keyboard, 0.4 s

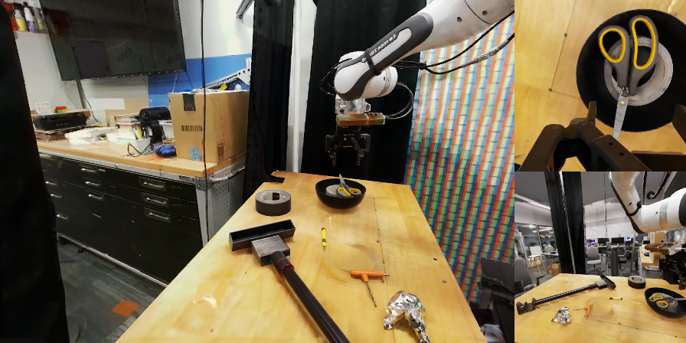R 293 273 855, 0 100 -1, -100 0 4, 75. Camera 420, -1 32 95, 100 4 0

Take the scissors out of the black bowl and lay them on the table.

> a3 f59 w1 e1 x15
